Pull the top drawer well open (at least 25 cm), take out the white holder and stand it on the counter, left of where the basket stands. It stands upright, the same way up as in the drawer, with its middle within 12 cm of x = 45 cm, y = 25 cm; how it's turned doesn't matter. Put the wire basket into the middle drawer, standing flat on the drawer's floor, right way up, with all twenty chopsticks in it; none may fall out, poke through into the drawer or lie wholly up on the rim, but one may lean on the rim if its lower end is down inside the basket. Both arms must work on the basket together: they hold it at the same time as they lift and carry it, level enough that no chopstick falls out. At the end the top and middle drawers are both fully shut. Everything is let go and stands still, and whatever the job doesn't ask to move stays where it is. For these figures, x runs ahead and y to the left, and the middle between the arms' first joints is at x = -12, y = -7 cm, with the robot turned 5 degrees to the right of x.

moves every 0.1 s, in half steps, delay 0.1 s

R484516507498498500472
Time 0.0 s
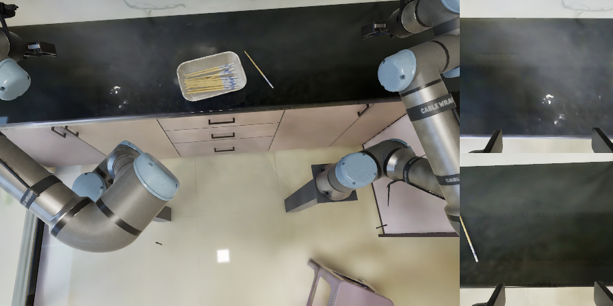C574 R612677395495589546600501508088 L358673376496587549600499509087

R467530516494494498472
R436560529490488495472
R412582542484484495490
R389606552480480493488
R371620559478478493500
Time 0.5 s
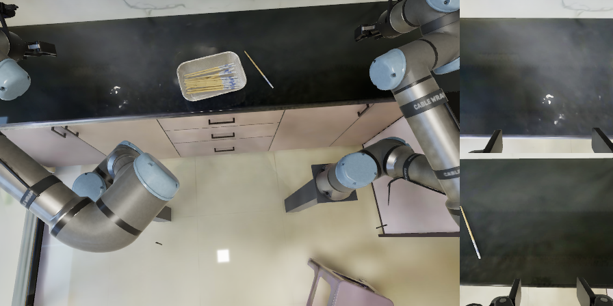C574 R606683398495591542599500512059 L358673376496587549600499509087

R361632563476476491500
R354638567476474491500
R350640566474474491500
R350642566474474491500
R348642566474474491500
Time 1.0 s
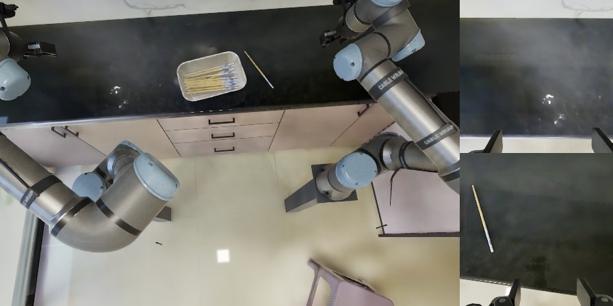C574 R585702408494595530597498524060 L358673376496587549600499509087

R348640568474474491500
R348640568474474491500
R348640568474474493500
R352638566476474493500
R356634565476474493500
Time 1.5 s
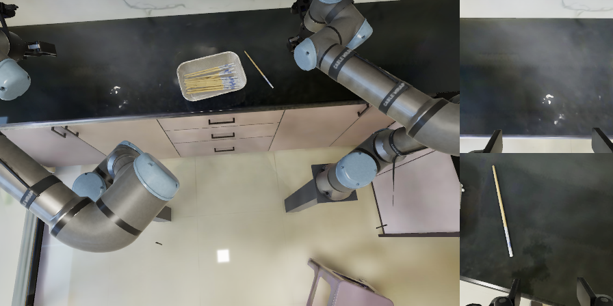C574 R563723418496599516593498537060 L358673376496587549600499509087

R369622559478476493500
R379612556480478493500
R397596547482482493500
R412582542484484495500
R430566530488488495500
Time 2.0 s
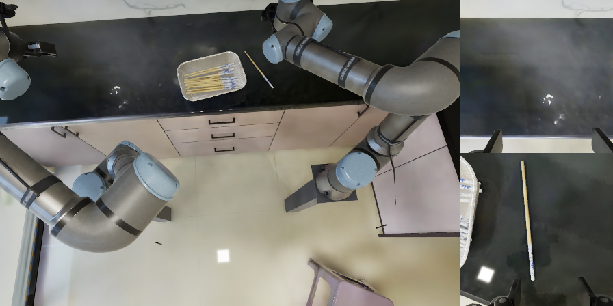C574 R543742428499600504587499549060 L358673376496587549600499509087

R445552523490490497500
R463534516494494498500
R478520509
R488512505
R494506502
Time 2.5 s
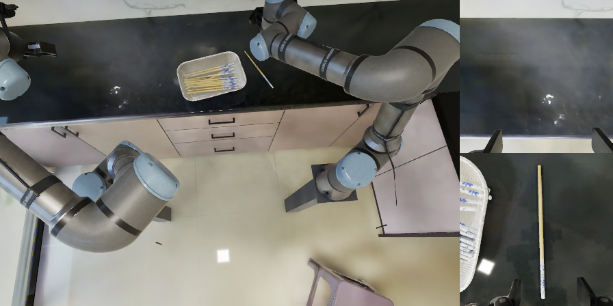C574 R537748430500600500585500552060 L358673376496587549600499509087

R496502502
hold
hold
hold
hold
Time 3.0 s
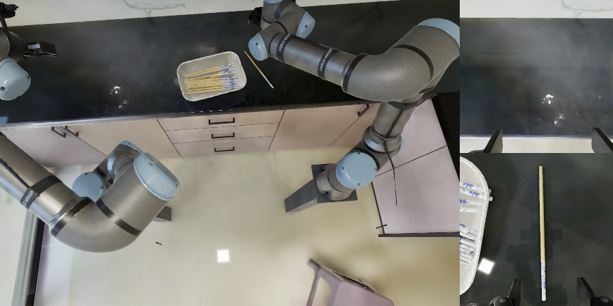C574 R536748431500600500585500552060 L358673376496587549600499509087

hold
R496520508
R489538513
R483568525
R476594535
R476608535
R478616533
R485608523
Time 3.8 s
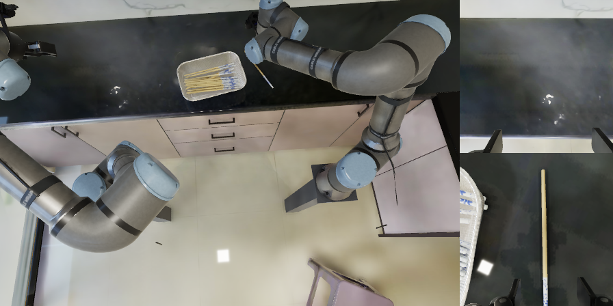C574 R533758434500600500585500552060 L358673376496587549600499509087

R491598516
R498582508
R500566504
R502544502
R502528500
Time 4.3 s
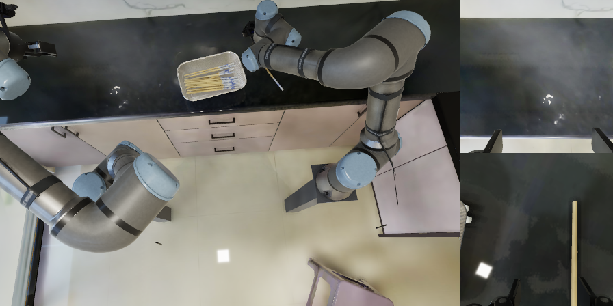C574 R531772437500600500585500552060 L358673376496587549600499509087

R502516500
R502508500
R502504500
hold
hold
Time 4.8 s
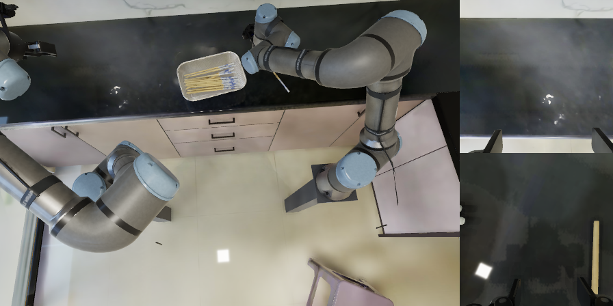C574 R532775437500600500585500552060 L358673376496587549600499509087

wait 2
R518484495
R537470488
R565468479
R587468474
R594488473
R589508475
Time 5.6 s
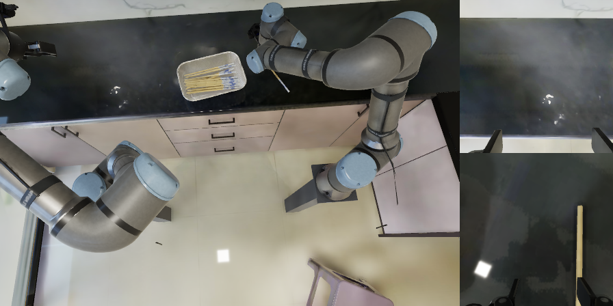C574 R538772435500600500585500552060 L358673376496587549600499509087

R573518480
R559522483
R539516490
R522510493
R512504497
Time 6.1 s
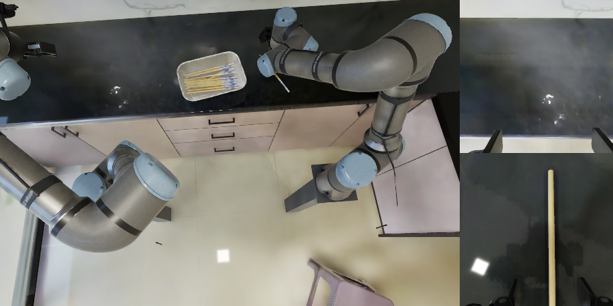C574 R549774431501600499585500552060 L358673376496587549600499509087

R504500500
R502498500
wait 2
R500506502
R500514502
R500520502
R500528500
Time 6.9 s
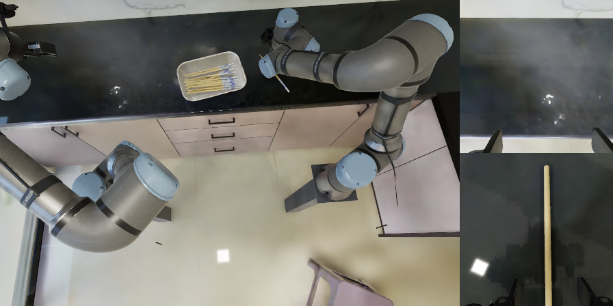C574 R550775431500600500585500552060 L358673376496587549600499509087

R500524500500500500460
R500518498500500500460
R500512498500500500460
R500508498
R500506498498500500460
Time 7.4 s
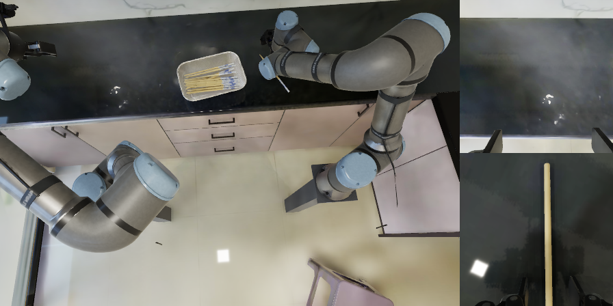C574 R550777431500600501585500552030 L358673376496587549600499509087

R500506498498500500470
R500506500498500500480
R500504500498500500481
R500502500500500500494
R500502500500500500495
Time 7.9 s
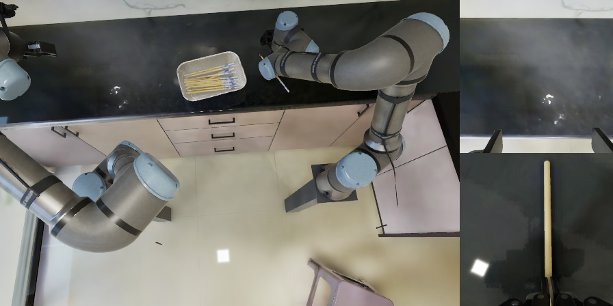C574 R550778431500600500585500552005 L358673376496587549600499509087

R502502500500500498495
R502500500
R502500498
R502500498
hold
R502474498
R500448498
R500400500
R498356502
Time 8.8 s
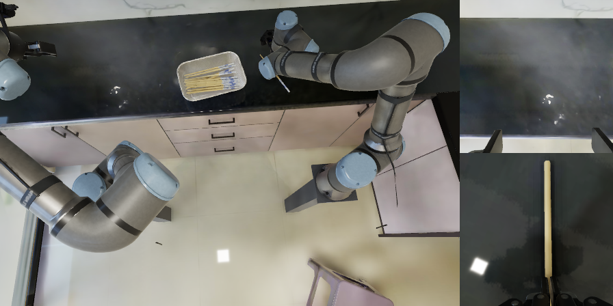C574 R550776431501600499585500552005 L358673376496587549600499509087

R474328501502488502495
R452312498502476502495
R400344493500452502495
R355380486500430502495
R317420483500412500495
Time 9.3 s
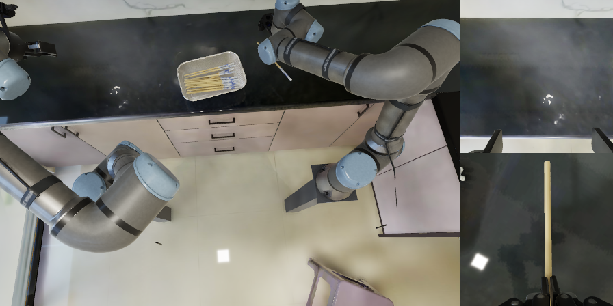C574 R545754431500600500580500560005 L358673376496587549600499509087

R293448481500400500495
R281470479500394500495
R273478478500392500495
R275484478502392500495
R277486478502394500495
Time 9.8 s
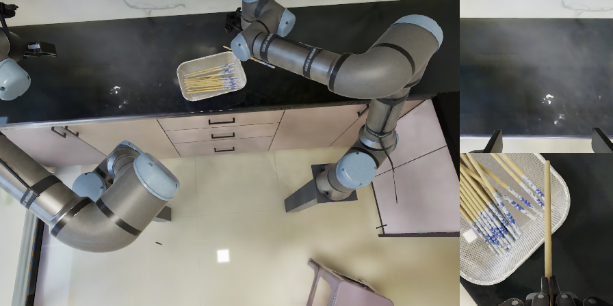C574 R511745428500600499536501593005 L358673376496587549600499509087

R293488479502402500495
R309488482500408500495
R337490484500422500495
R358490487500432500495
R390492488500448500495
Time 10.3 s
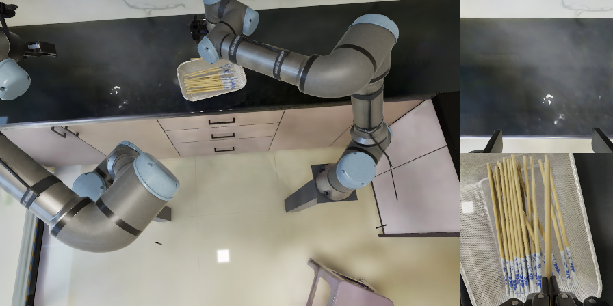C574 R485744426500600500492500600005 L358673376496587549600499509087

R414494492500458500495
R442496493500472500495
R464496496500484500495
R480498497500492500495
R490498497
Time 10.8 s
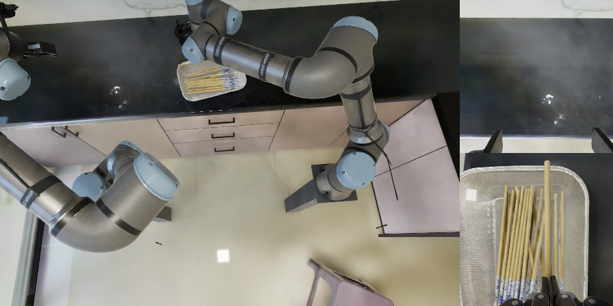C574 R473744425500600500472500596005 L358673376496587549600499509087

R496498500
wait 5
R504520498
R508542498
R516572499500502500495
R520598499500504500495
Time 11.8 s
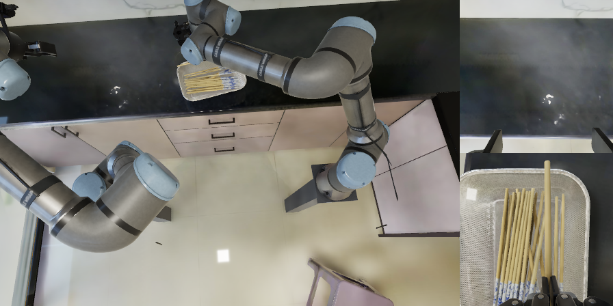C574 R472745425500600500471500596005 L358673376496587549600499509087

R520610501
R518616501
R512608501
R508600500
R506582500
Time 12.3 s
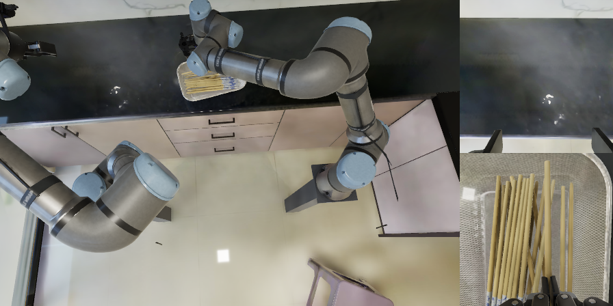C574 R474760425500600500473500596005 L358673376496587549600499509087

R504568500
R504546500500502500517
R502528500500502500517
R502490500500502500517
R502458500500500500517
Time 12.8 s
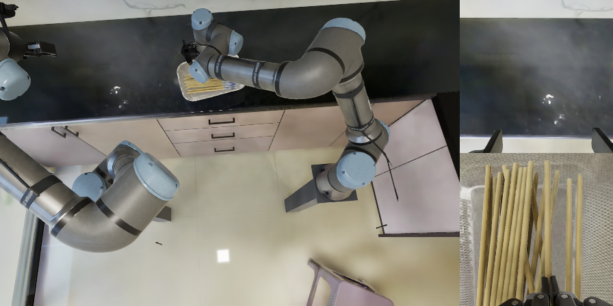C574 R475769425500600500473500596011 L358673376496587549600499509087

R504412494502500500505
R503368488
R513376441510504503540
R520396393518506503540
R530438347524508505540
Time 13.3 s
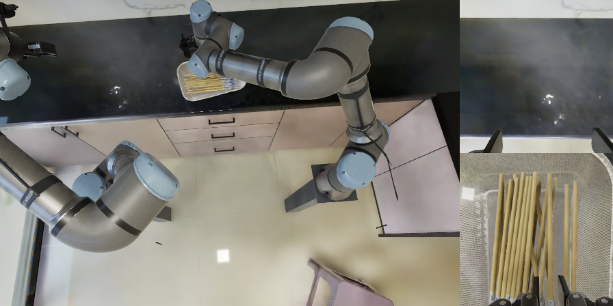C574 R475757422500600501474499596022 L358673376496587549600499509087

R536472316528510505540
R540498300532510508540
R543512292532510508536
R545530292534510508525
R547544294536510508525
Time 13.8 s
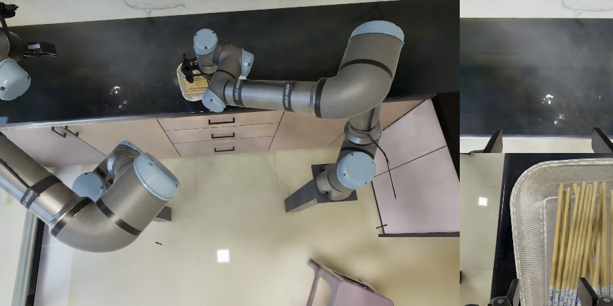C574 R480753395498599515478485596069 L358673376496587549600499509087

R548574312540512508512
R549602328542512508500
R549638366542514508500
R547664400542512508500
R541682440538512508500
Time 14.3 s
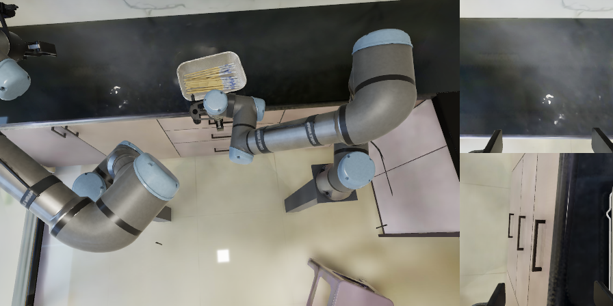C574 R486765368497594535485465592087 L358673376496587549600499509087

R538692472536510508500
R532682492532510508500
R530672504528508505500
R526648507524508505500
R524628509520506503500
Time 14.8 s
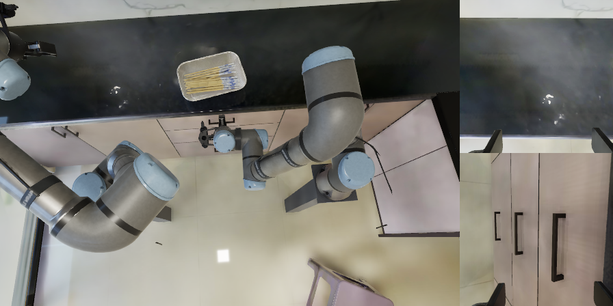C574 R491795363496585552491448585087 L358673376496587549600499509087

R518600507516506503500
R516578507512504503500
R510552505508502502500
R508532502
R504516502
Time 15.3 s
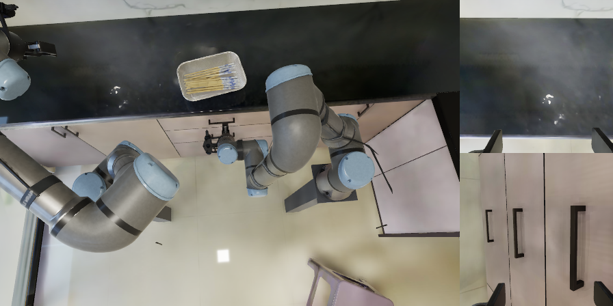C574 R493808364496581558494442581087 L358673376496587549600499509087

R504508502
R502504502
hold
hold
hold
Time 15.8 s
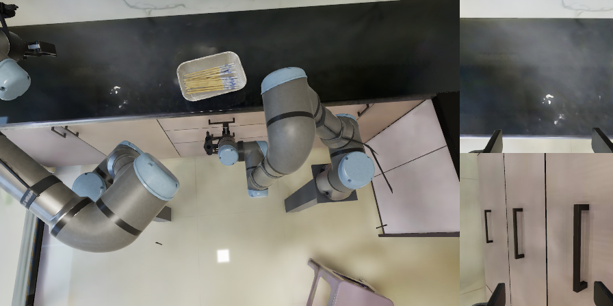C574 R493809364495581558494441581087 L358673376496587549600499509087

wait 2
R493512516
R486524529
R477542549
R469554564
R468558568
R468558568
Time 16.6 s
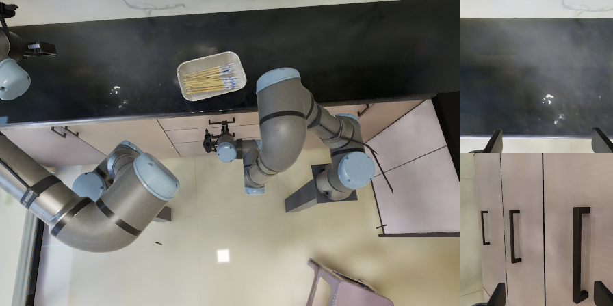C574 R492813369496581559494441581087 L358673376496587549600499509087

R475552557
R482548545
R488544533
R491542526
R495538520
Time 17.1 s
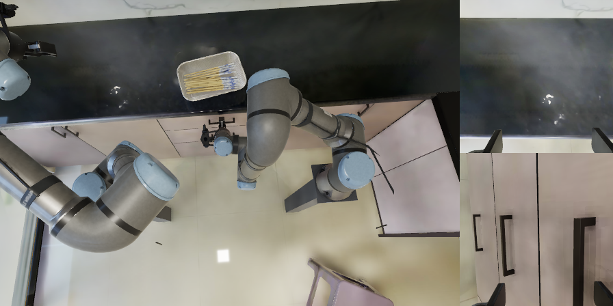C574 R488821377496581559494441581087 L358673376496587549600499509087

R495536516
R498526504 L520514495498492498500
R498516494 L541526488496486496500
R499508484 L579550478492472492500
R499504478 L610570470491462489500
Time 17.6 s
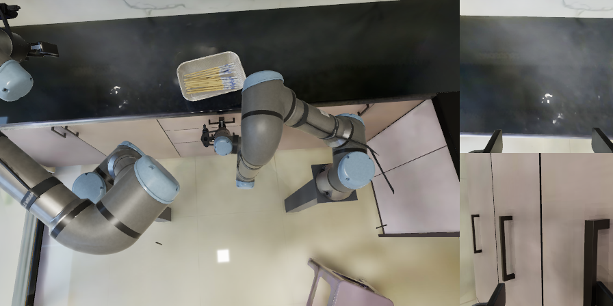C574 R488825379496581559494441581087 L360675376496587549599498512087

R500502464 L636586463489454487500
R502502452 L654598458487448485500
R504502432 L663602454487444485500
R504500414 L667606453487442485500
R506500390 L669606453487442485500
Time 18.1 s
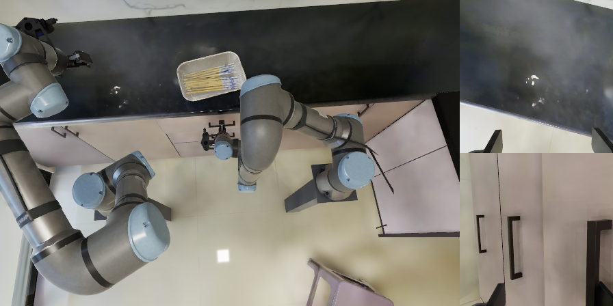C574 R488826374495581559494441581088 L380687371492591541593493535087

R507500370 L669606453487442485500
R510500350 L671610451487440485500
R510498336 L675610451487440485500
R511498328 L679614449485438485500
R511498322 L683616447485438483500
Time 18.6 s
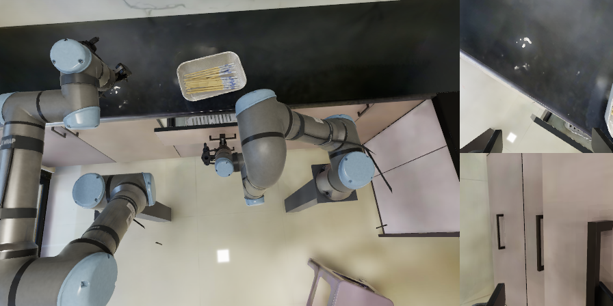C574 R490826355496581559494441581088 L406703364488594531578489562087

R511498320 L685618447485438483500
R511498318 L687618446485436483500
R511498318 L687618446485436483500
R511496316 L687620446483436483500
R511496320 L687618446483436483500
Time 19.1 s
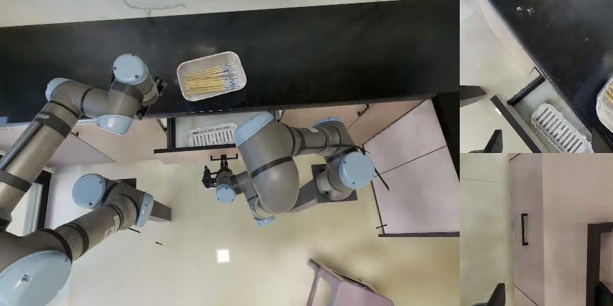C574 R491826328496581559494441581088 L433721357489598519552489585087

R511496322 L689618446483436483500
R510496336 L685616447485438483500
R510496346 L683614449485438483500
R507496368 L669604453487444485500
R506498386 L654596456487448487500
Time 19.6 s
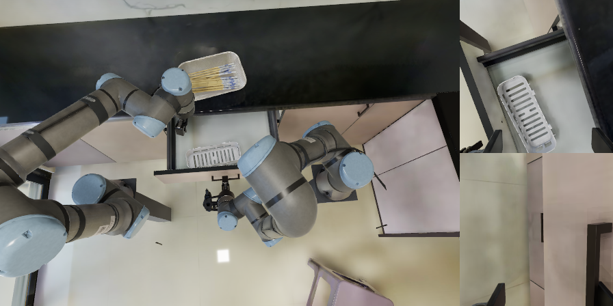C574 R493826303496581559494441581088 L461738349494599508521493598087

R505498410 L632582463489456489500
R504498428 L614572468491462489500
R501498450 L589556475492470492500
R500498468 L571544480494476494500
R499498480 L547528486496484496500
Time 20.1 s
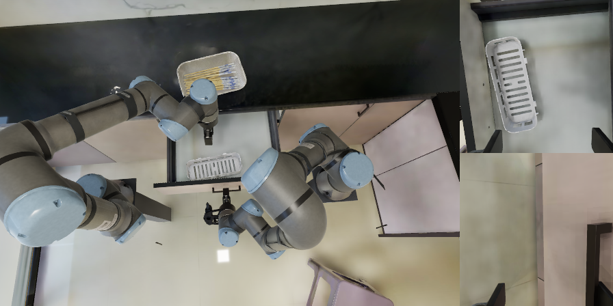C574 R494826290496581559494441580088 L481751343499600501497499600087

R499498488 L530518492498490498500
R498498492 L516510497
R498498494 L508504498
R498498496 L504502500
hold
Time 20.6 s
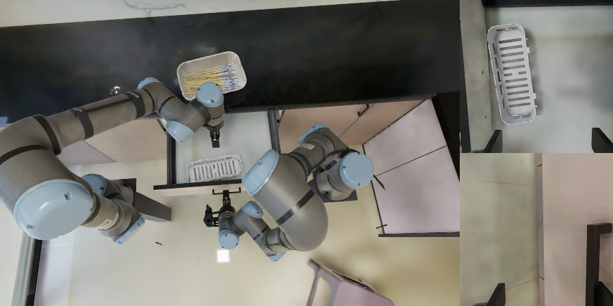C574 R494826289496581559494441581088 L485753342499600500493500600087

hold
hold
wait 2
L496522498500500500460
L492544494500498500460
L487584487500496500460
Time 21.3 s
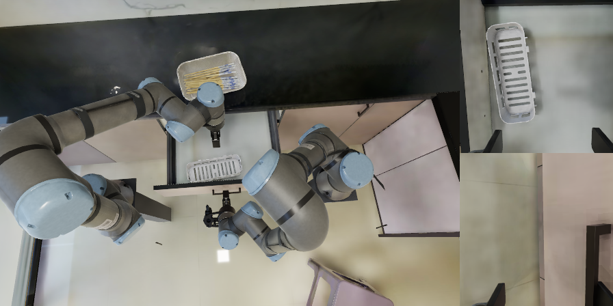C574 R494826289495581558494441581088 L485754343500600500493500600087

L479618483498494500490
L473650479498490500460
L469674474498488500474
L467682474500488500488
L467682472500488500488
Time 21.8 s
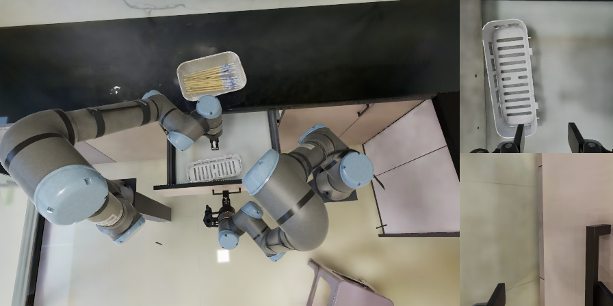C574 R494826289495581558494441581088 L482774340500600500489500599040

L467668474500490500495
L469654476500490500500
L473632479500492500500
L477614483500492500500
L483590485
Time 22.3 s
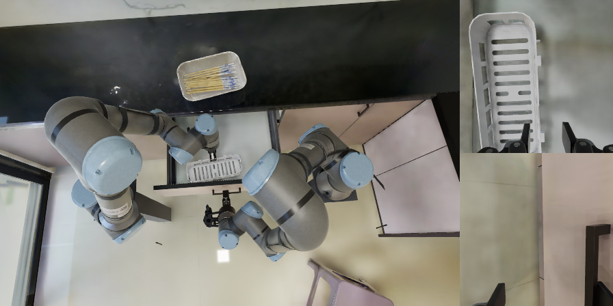C574 R494826289495581558494441581088 L479796337500600500484500599035

L485570489
L488548491
L492530496
L494516496
L496508498
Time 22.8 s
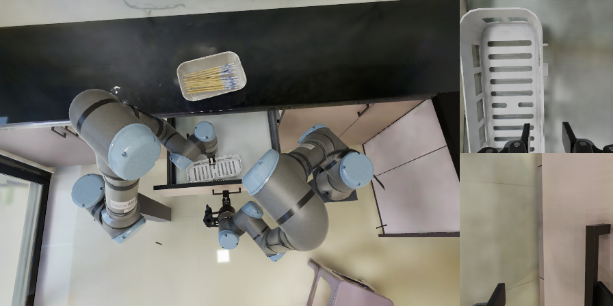C574 R494826289495581559494441581088 L477806335500600500482500598035

L496504498
hold
hold
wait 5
L502514500500500500494
L504530498500500500494
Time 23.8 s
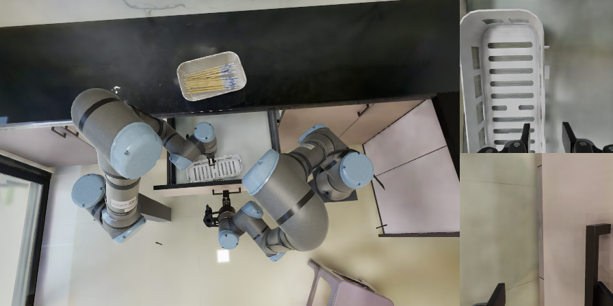C574 R494826289495581559494441581088 L476807335500600500482500598035

L504544500500500500494
L504554500
L504552500
L504548500
L502540500
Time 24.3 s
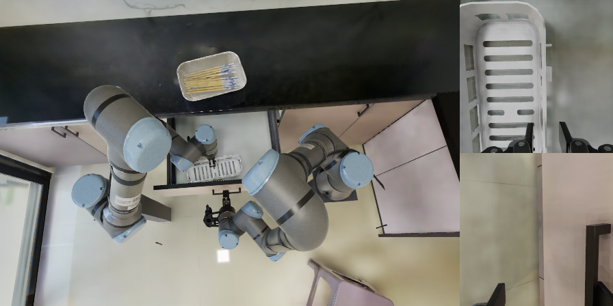C574 R494826289495581559494441581088 L476813335500600500482500598029

L502532500
L502522500
L502514500
L502506500500500500470
L502502500500500500470
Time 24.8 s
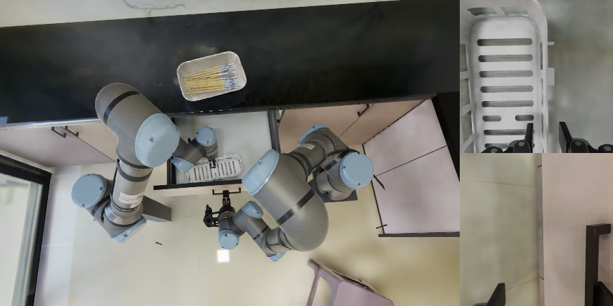C574 R494826289495581559494441581088 L477817335500600500482500598029

L502500500500500500471
hold
L502498500500500500481
hold
hold
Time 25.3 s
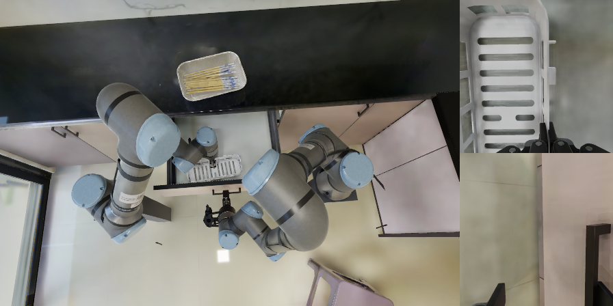C574 R494826289495581559494441581088 L477818335500600500482500598004

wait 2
L498478500
L498456502
L498416504
L498382506
L498348506
L498324504
L498310502
